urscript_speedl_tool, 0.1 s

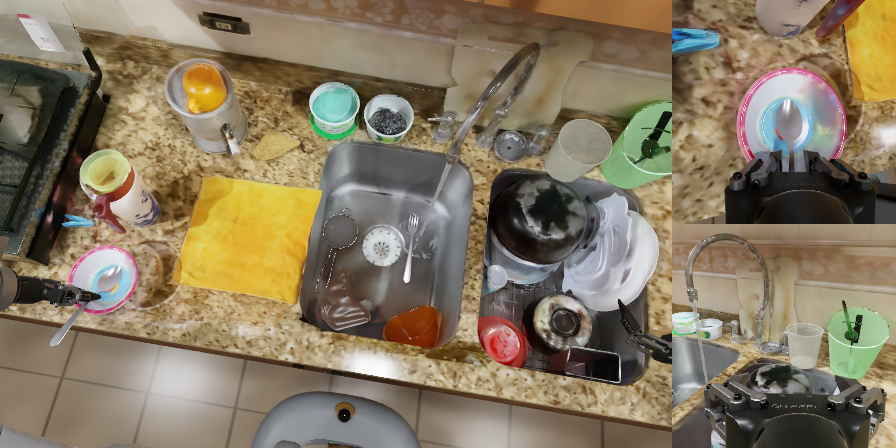R 541 842 172, -19 29 94, 98 -2 21, 102. L -495 982 197, 37 92 12, 90 -32 -29, 26. Camera 1265, 0 94 33, 100 0 0

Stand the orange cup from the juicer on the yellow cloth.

speedl(in_tool([0.000, 0.000, 0.000, 0.00, 0.00, 0.00]), a=5) # right
rq_move(0) # right
speedl(in_tool([-0.009, 0.002, -0.003, 0.00, 0.00, 0.00]), a=5) # left
rq_move(185) # left
